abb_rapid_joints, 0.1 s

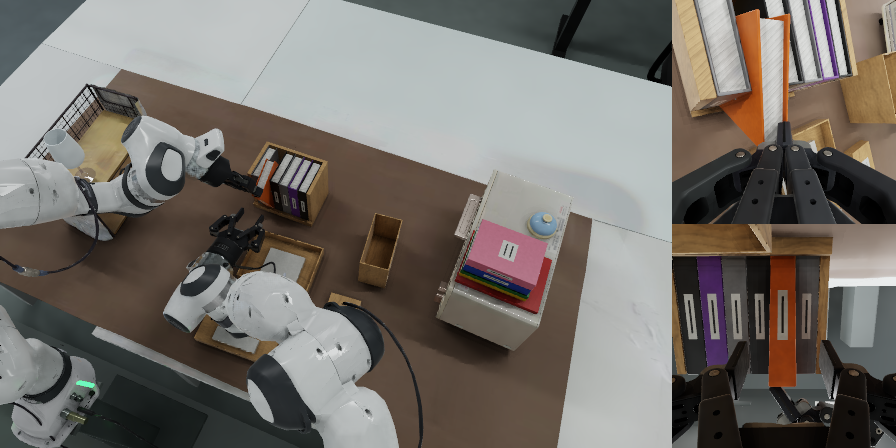R joints 34 32 27 -110 -115 109 -43, 529 111 102, 98 -1 -20, 1 100 0, 55. L joints -30 2 2 -126 -57 150 28, 572 107 155, 29 -58 -76, -21 -81 54, 1. Camera 5 -341 1189, 46 19 -87, 38 -93 0
T_ROB_R: MoveAbsJ [34.2,32.2,26.7,-110.4,-115.0,108.8,-42.5], vmax, fine, tool0;
T_ROB_R: g_MoveTo 55.4;
T_ROB_L: MoveAbsJ [-30.3,2.3,1.9,-125.6,-56.9,150.1,27.8], vmax, fine, tool0;
T_ROB_L: g_MoveTo 1.0;

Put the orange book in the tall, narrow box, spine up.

T_ROB_L: MoveAbsJ [-30.3,1.6,1.8,-127.0,-56.7,150.7,27.8], vmax, fine, tool0;
T_ROB_L: g_MoveTo 1.3;
